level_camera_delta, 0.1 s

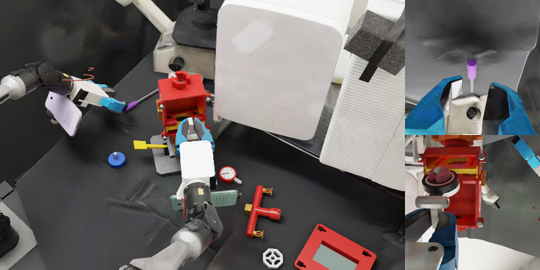R -28 876 740, -14 17 98, -99 2 -15, 10. L -249 1062 989, 44 79 42, -68 0 73, 37. Camera 1119, 0 78 63, 100 0 0

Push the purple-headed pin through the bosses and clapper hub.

R495472502507499500490 L500500500500500500499
